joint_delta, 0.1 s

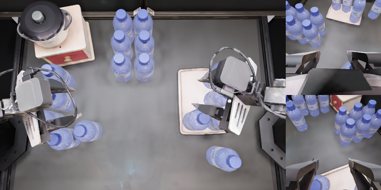R joints -11 -27 39 -10 34 12, 97 -132 215, 24 67 -70, 94 -34 0, 56. L joints 9 -34 46 12 35 -16, 77 161 209, 21 -67 -71, -95 -30 0, 55. Camera 6 -6 688, 18 1 -98, -1 -100 -1

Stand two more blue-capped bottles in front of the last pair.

R530451531494519508501 L457463520506520489501
